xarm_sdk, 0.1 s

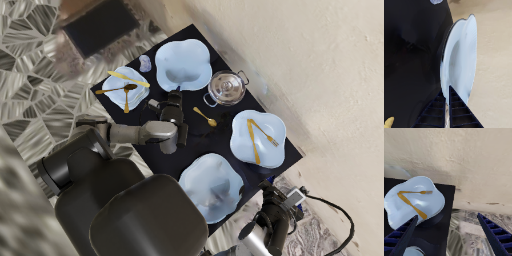R 433 -217 218, 80 14 -59, 14 -99 -4, 103. L 390 363 114, 61 67 -43, 30 30 90, 7. Camera 164 -13 1098, 15 19 -97, 78 -62 0
right.set_servo_cartesian([433.4, -217.2, 218.0, -176.4, -53.9, 5.3])
right.set_gripper_position(850)
left.set_servo_cartesian([389.7, 363.3, 113.5, 115.3, -0.8, 137.0])
left.set_gripper_position(61)

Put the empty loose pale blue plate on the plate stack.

left.set_servo_cartesian([367.9, 339.8, 129.9, 115.3, -0.8, 130.5])
left.set_gripper_position(0)
